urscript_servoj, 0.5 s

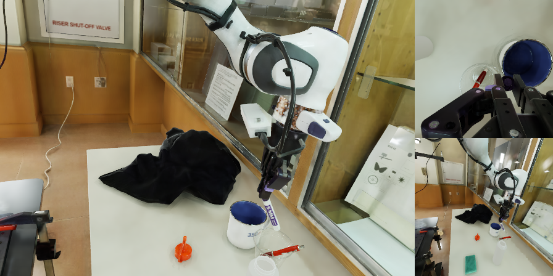R joints 3 39 -11 -91 10 122 10, 659 -64 196, -13 5 -99, 40 92 -1, 18. Camera 284 -464 545, 43 81 -41, 90 -42 12
servoj([0.0527, 0.6862, -0.1964, -1.5818, 0.1794, 2.1267, 0.1805])
rq_move(203)

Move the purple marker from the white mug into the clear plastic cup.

servoj([0.0408, 0.7740, -0.1831, -1.6520, 0.2093, 2.3184, 0.1471])
rq_move(255)
